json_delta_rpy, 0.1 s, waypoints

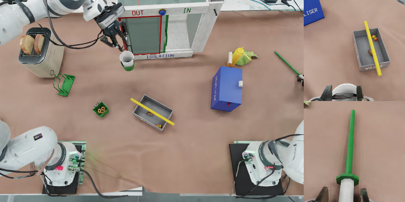R 448 -884 17, 63 37 -68, 50 -86 0, 43. L 460 172 343, -37 -44 -82, -76 65 0, 32. Camera -50 34 1037, 33 1 -94, -1 -100 -1

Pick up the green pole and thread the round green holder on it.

{"right": {"position": {"x": 5.6, "y": 0.6, "z": -1.2}, "rotation": {"roll": 0.7, "pitch": -0.9, "yaw": -0.3}, "grip": 0.47}, "left": {"grip": 0.00}}
